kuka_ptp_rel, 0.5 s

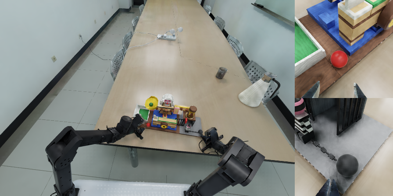R joints -47 102 45 -10 -58 -66, 324 -439 32, 75 43 -50, 51 -86 3, 0. L joints -40 110 60 17 9 8, 374 -40 53, 53 -64 -56, -78 -63 -2, 38. Camera -64 -69 820, 67 0 -74, 2 -100 2

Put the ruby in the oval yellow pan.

L: PTP_REL {A1 -0.70, A2 3.82, A3 3.30, A4 0.57, A5 -0.55, A6 -0.38}
L: GRIP(38.3)
